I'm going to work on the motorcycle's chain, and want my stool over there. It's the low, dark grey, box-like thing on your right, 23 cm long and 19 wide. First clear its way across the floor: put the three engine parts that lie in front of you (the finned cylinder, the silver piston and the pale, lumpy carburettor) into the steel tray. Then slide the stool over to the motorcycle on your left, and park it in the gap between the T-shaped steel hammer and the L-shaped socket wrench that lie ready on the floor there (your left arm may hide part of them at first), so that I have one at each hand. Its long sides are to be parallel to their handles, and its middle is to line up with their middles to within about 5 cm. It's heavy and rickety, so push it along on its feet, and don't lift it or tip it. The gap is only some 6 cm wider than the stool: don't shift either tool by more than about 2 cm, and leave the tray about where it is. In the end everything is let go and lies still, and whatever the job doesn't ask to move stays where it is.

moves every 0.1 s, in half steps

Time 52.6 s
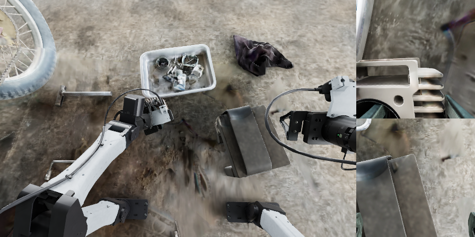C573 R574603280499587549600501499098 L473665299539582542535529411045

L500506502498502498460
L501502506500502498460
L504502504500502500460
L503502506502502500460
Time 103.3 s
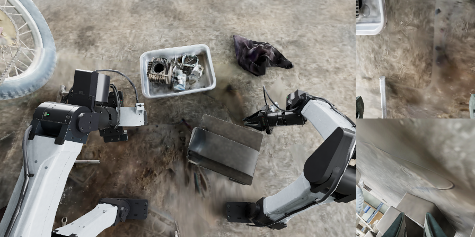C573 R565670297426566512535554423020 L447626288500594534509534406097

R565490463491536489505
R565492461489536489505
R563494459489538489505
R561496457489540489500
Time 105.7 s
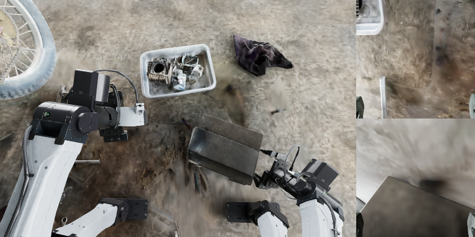C573 R571669255467580551468542415097 L447626288500594534509534406097

R487520470492510499500
R491518475492510499500
R494518479492508499500
R498518484492506499500
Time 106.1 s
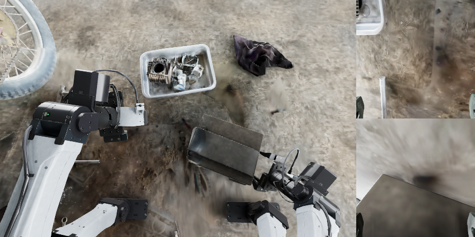C573 R569669253468580551466541415097 L447626288500594534509534406097

R498520486492504499500
R496520485492504499500
R498518486492504499500
R499514490494504497500
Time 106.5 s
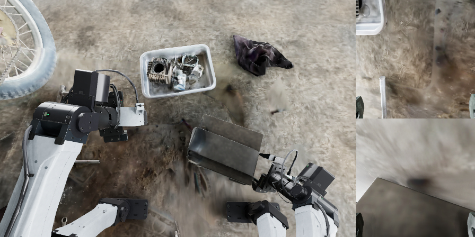C573 R569671252469581550465539415097 L447626288500594534509534406097

R499508494
R498504496
hold
hold
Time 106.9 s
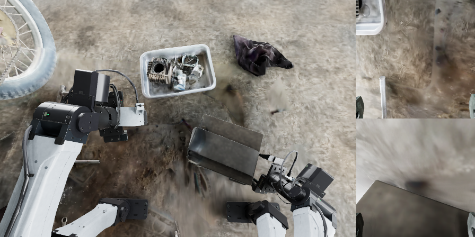C573 R569671251471582550465539415097 L447626288500594534509534406097

hold
hold
R489500507
R480500514
R478500518
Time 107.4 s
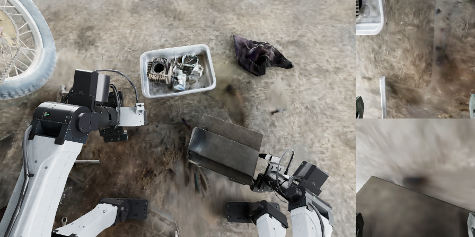C573 R566672252469582549467539414097 L447626288500594534509534406097

R480500518498506502500
R472494515501504508500
R464486512505500513500
R457474509512496519500
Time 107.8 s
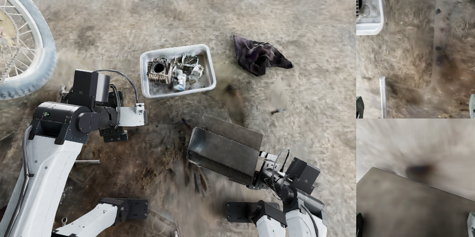C573 R563671254470582550466540415097 L447626288500594534509534406097

R445464508517486526500
R435452507522480535500
R423442507525474543500
R412438510527472545500
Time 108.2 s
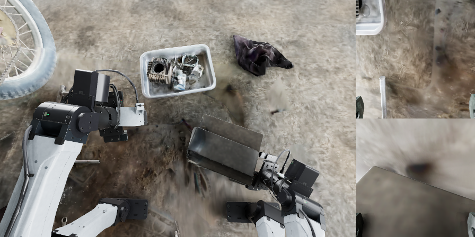C573 R563670254472581551466541415097 L447626288500594534509534406097

R402434513527468547500
R390436514525466547500
R381436519523464549500
R379436521521464547500
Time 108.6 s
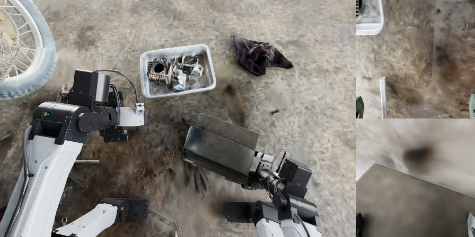C573 R558670255470580552466542416097 L447626288500594534509534406097

R383434521519464544500
R385436519517466544500
R387436520515466542500
R385436517513468542500
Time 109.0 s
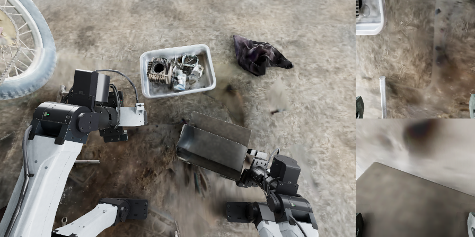C573 R553669257469580552468543415097 L447626288500594534509534406097

R500500500500500500500
R500500500
R486488515506494503500
R493492507
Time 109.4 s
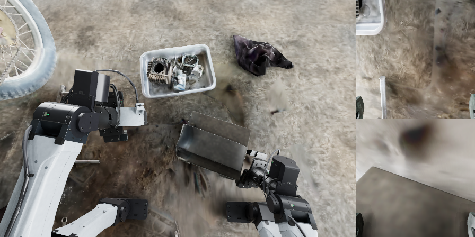C573 R554670256470581551468542415097 L447626288500594534509534406097

R497492508
R497492508
R497492508
R504500523
R508508535502498504500
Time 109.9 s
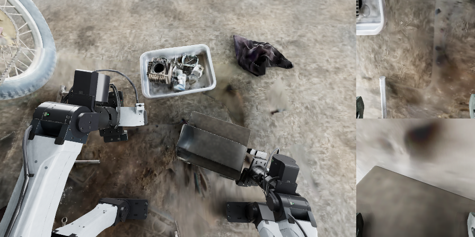C573 R554670258470580552467542415097 L447626288500594534509534406097

R489500527501494510500
R470484515505488513500
R456462511514482518500
R443448508519478524500
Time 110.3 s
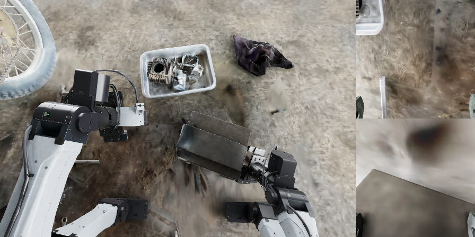C573 R554672259468581550468541414097 L447626288500594534509534406097

R433436505521474532500
R419430501522468539500
R409426502521466543500
R399424505521464545500
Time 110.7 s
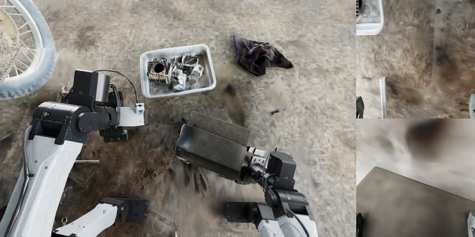C573 R553671259468580551468541415097 L447626288500594534509534406097

R390422510521464545500
R386424513519464542500
R384426515518464540500
R386428515516466538500
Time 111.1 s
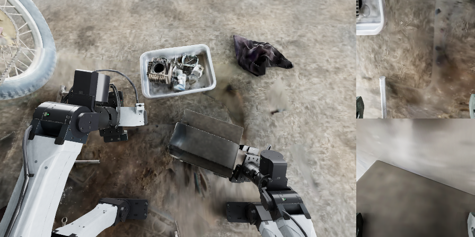C573 R546669261465578552469543415097 L447626288500594534509534406097

R392428516517466542500
R394428514517464546500
R396432510518460552500
R395434506518456556500
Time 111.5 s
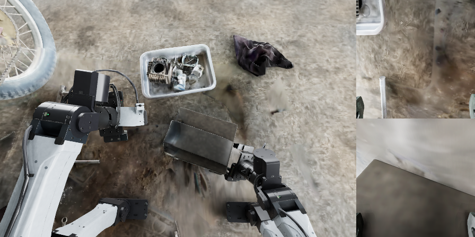C573 R542669262462576552471543415097 L447626288500594534509534406097

R500500500500500500500
R500500500500500500500
R492488513508498505500
R497494506
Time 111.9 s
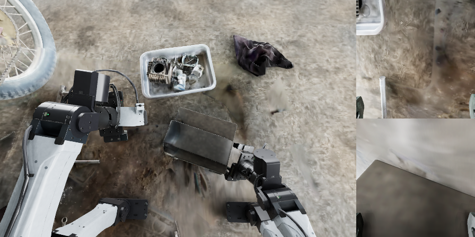C573 R543669262462577552471544415097 L447626288500594534509534406097

hold
hold
hold
hold
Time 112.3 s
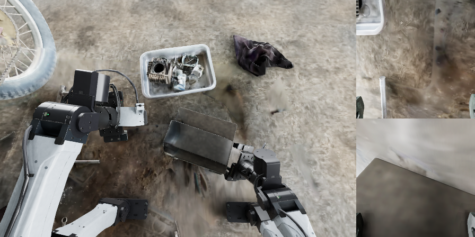C573 R542669262462576552471544415097 L447626288500594534509534406097

hold
hold
hold
R514496498 L513500495502502500500
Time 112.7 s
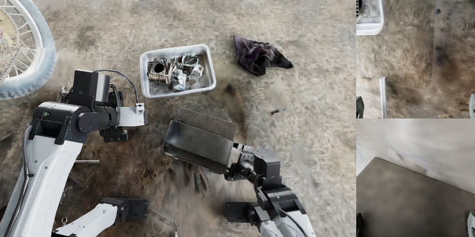C573 R542669262461576552470544415097 L447626288500594534509534406097

R527494495 L525500493504504500500
R547484489 L548500485506506501500
R562472489504494498500 L567500475508506501500
R567456493510488497500 L574500468508504501500
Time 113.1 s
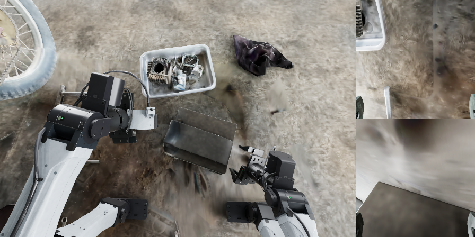C573 R553670258465579550463537415097 L457626286504593536502536407097

R544450505517482496500 L549500473508498501500
R538452506519478496500 L541500478508496501500
R540456502514480498500 L543502479508496503500
R552454502513488491500 L553502476508500501500
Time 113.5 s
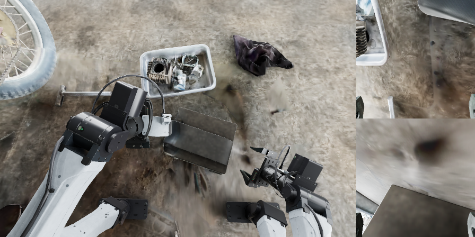C573 R562665257464579550463537415097 L468626283506592539498539408097

R556450504516490486500 L553502474508498501500
R558448504514496479500 L551502476508498501500
R560448503511500477500 L553502476510498503500
R562448501509504477500 L553504478510498503500
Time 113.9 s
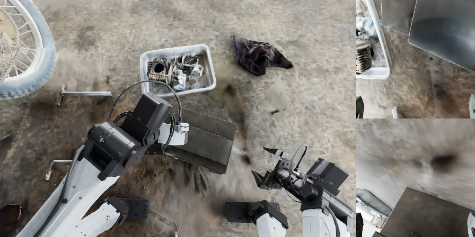C573 R571659256470579554463543418097 L479625279509590543494543410097

R566450499507506475500 L552506482510498503500
R567452497503508474500 L552506484510496503500
R567452495501508474500 L556508486508498503500
R567452493501510474500 L558504488510498503500
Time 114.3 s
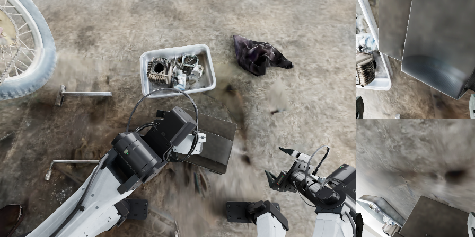C573 R579653256481580557462548421097 L488626275510589545490545411097

R567452493499512474500 L559498491512498501500
R567452491499512474500 L561490493514498500500
R567452491499514476500 L563488493514498500500
R568452489497514475500 L563490493514498498500
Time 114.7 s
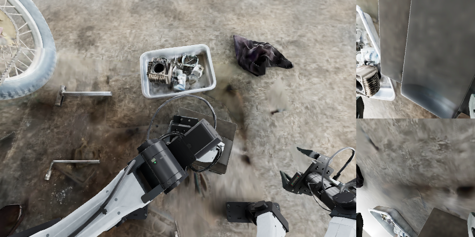C573 R590646255494580560460553425097 L499627272510588547486548414097

R566452489497514475500 L563490493514498498500
R566452487497514475500 L563490491512500499500
R566452487496514477500 L565490491512500499500
R547464491498510482500 L563492491512500499500
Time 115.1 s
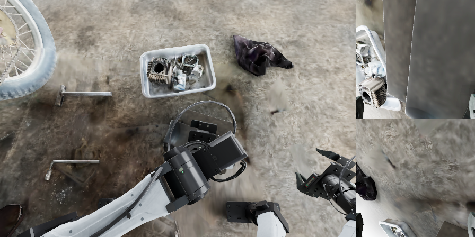C573 R599640253507580559459556429097 L511626269513586550482552416097

R527476495497504488500 L561492491514500500500
R512484497497500492500 L563492491514500498500
R512482499499500492500 L564490489514500498500
R510482499499500490500 L566490489514500498500
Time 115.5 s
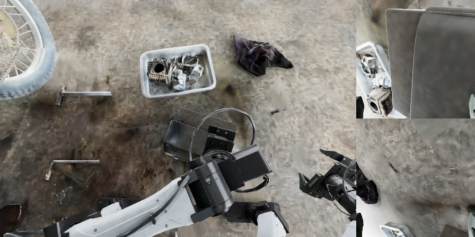C573 R602639253510581558458557429097 L523626266516583553478555420097

R510482499499500492500 L566490489514500498500
R508488499499500494500 L566492489514502500500
R504492498 L564494489512502499500
L562496489512502499500
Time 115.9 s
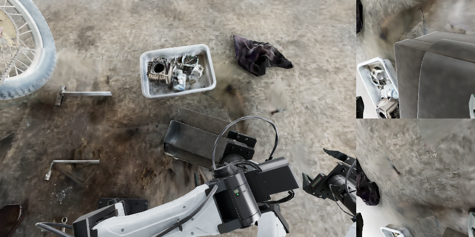C573 R603637253513581558460558429097 L535626263519581556475559423097

L560500489512502501500
L558512488514502504500
L554524488513502506500
L539542492511494513500
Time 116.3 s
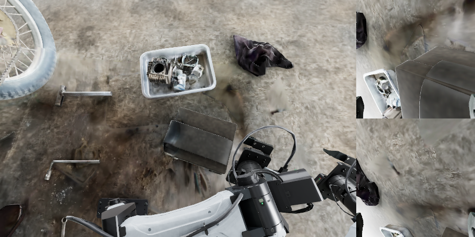C573 R603637253513581558460557428097 L544628260520579558471561426097

L528552497508486519500
L512560503506480521500
L503562506506480517500
L497560508506480515500
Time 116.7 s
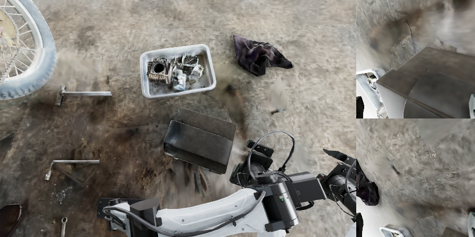C573 R603637253513581558460557428097 L547641259505581558467556424097

L495558508506480515500
L495562506506482517500
L496566504506482517500
L494566503506484517500
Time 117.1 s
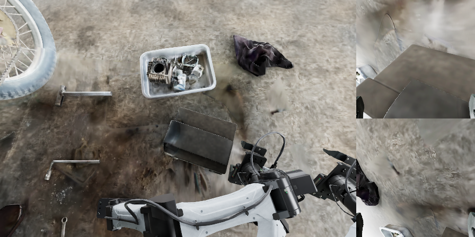C573 R603637253513581558460557428097 L546652260492582557468552421097

L495564506506484517500
L498540504509488511500
L499536506509488509500
L498532504509490509500
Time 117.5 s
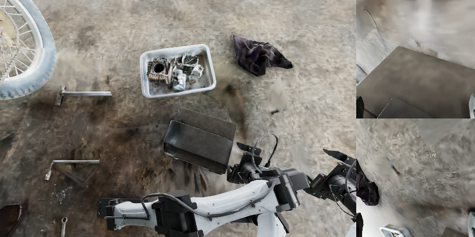C573 R603637253513581558460557428097 L545660260483581556468549419097

L498536504507490511500
L498528504507492509500
L500524504507494507500
L500518504508494505500
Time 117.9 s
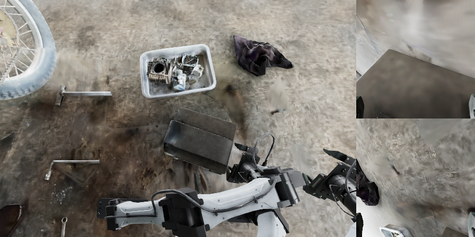C573 R603637253513581558460557428097 L545665260477580555469547418097

L498518504507494507500
L498522504507496507500
L498522504507496507500
L498520504507496507500
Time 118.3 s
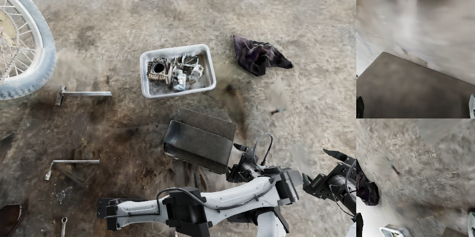C573 R603637253513581558460557428097 L545668260474580554469546417097

L498518504507496507500
L497514506508496505500
L498508504508498505500
L498504504508498503500
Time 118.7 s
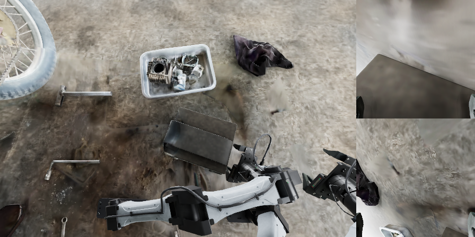C573 R603637253513581558460557428097 L544670260472580554470546416097

L499502506508500503500
L497502506508500503500
L497502506508500503500
L498502504508500503500
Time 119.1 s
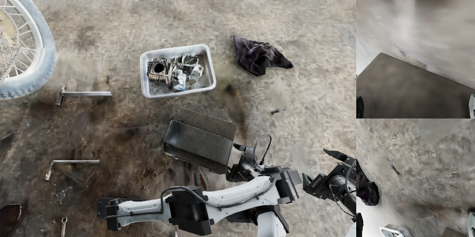C573 R603637253513581558460557428097 L544670260471578555470547417097

L498504502
L498506500
L498504498
L498504498
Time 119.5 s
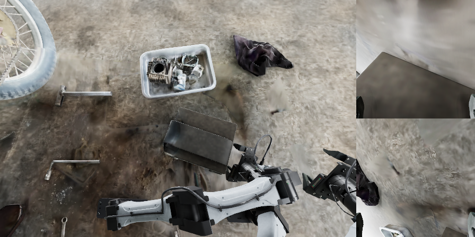C573 R603637253513581558460557428097 L545670261471577557470549418097

L498504498
L498504498
hold
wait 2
L490500515502498500500
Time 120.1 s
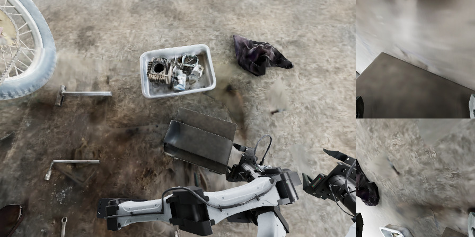C573 R603637253513581558460557428097 L544670260470577557469549418097

L481498530506496499500
L470484537510496499500
L466452538515496496500
L465428542517494494500
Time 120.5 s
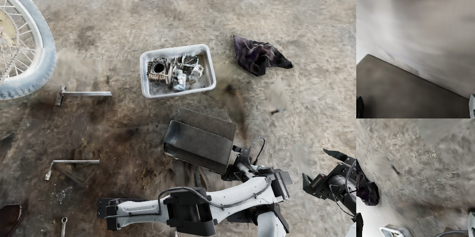C573 R603637253513581558460557428097 L541675261468575559468550419097

L462416548522492498500
L456410551524492505500
L452404555525494509500
L443406556525496513500
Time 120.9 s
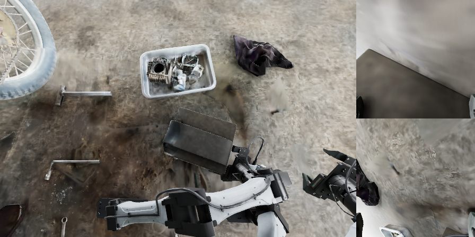C573 R603637253513581558460557428097 L540674261467574559471552420097

L435406559525496511500
L426408566525494509500
L421410574525494507500
L419410579526490505500
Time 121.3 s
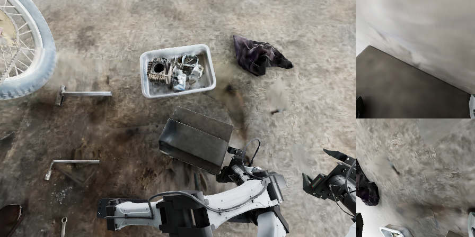C573 R603637253513581558460557428097 L535673260467573560467551421097

L414410583526488505500
L424414584526486505500
L422414588526484505500
L420416588526484503500
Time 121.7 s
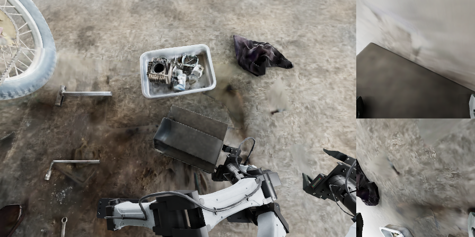C573 R603637253513581558460557428097 L531672261466572560468551421097

L414416589526484503500
L409418590526482505500
L420420586526482505500
L420422584526482505500
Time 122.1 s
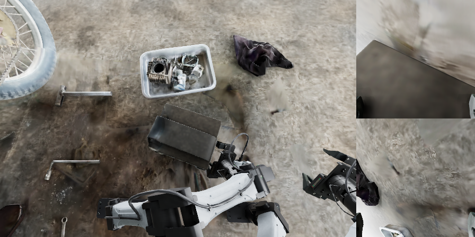C573 R603637253513581558460557428097 L526671264465572560470552420097

L418424581526482505500
L410424583526482505500
L402424586525480507500
L398426585525478507500
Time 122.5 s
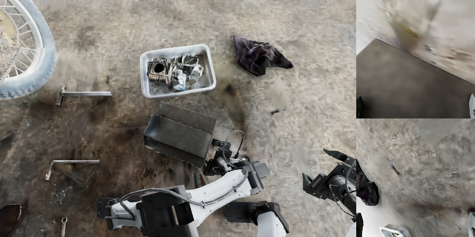C573 R603637253513581558460557428097 L521670267464572559472552420097

L400428583525478507500
L401428579525478507500
L401430577525478507500
L401430573525478509500
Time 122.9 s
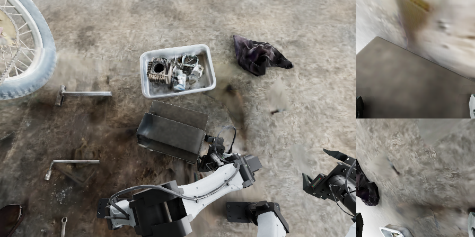C573 R603637253513581558460557428097 L515669270461571559475553419097

L399430571525478509500
L397432571525478509500
L395432571525478509500
L396434569523478509500
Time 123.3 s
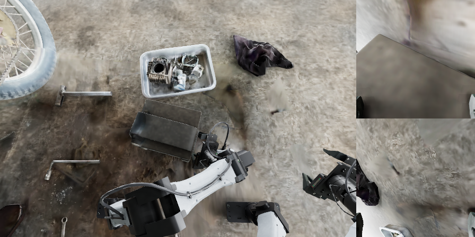C573 R603637253513581558460557428097 L509669272459571558477553419097

L394434567523478509500
L394434563523478509500
L391436560523478511500
L391438558523478511500
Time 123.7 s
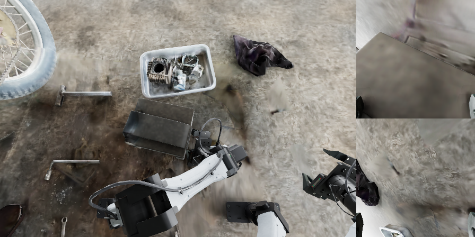C573 R603637253513581558460557428097 L503668275457570556480554418097

L393438556523480511500
L393440556523480511500
L389442554523480513500
L388442552521478514500
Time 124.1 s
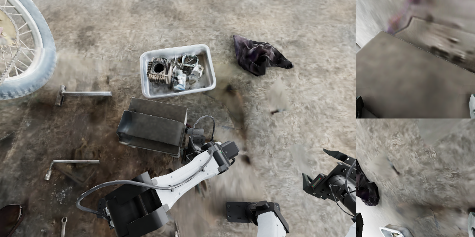C573 R603637253513581558460557428097 L497667277456570556483554418097

L386442550521478514500
L500500500500500500500
L500500500500500500500
L496498504
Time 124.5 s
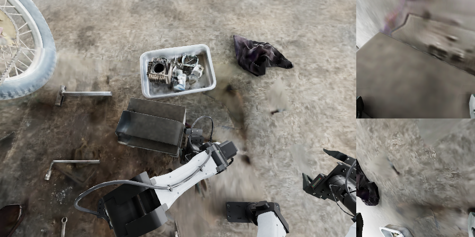C573 R603637253513581558460557428097 L496668277456570556483554418097

L491496507
L493496507
L495496506
L502496516500500496500
L509498527501500492500
L514498536501502490500
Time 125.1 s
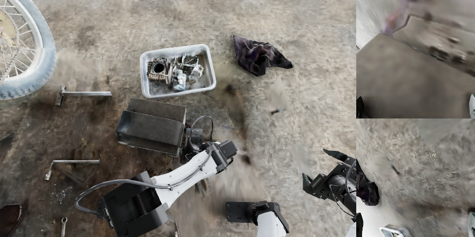C573 R603637253513581558460557428097 L497669278456570556483555418097

L517498542501502488500
L498486536505500492500
L479476530508498499500
L465464524513494506500
